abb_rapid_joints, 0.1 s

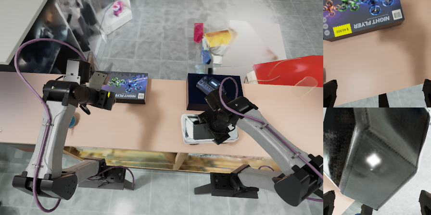R joints 33 77 67 -74 -7 89, 189 -162 178, 3 16 -99, -82 -56 -11, 89. L joints -3 70 84 -77 5 10, 259 282 292, 44 -12 -89, -24 -97 1, 90. Camera -86 30 909, 46 2 -89, 6 -100 1
T_ROB_R: MoveAbsJ [33.0,76.8,66.9,-73.7,-7.0,88.6], vmax, fine, tool0;
T_ROB_R: g_MoveTo 88.5;
T_ROB_L: MoveAbsJ [-2.8,69.8,83.5,-77.2,5.4,9.7], vmax, fine, tool0;
T_ROB_L: g_MoveTo 89.6;

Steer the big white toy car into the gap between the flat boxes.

T_ROB_R: MoveAbsJ [33.0,75.9,68.5,-68.9,-6.7,69.7], vmax, fine, tool0;
T_ROB_R: g_MoveTo 89.3;
T_ROB_L: MoveAbsJ [-10.7,68.5,80.8,-74.2,2.3,6.5], vmax, fine, tool0;
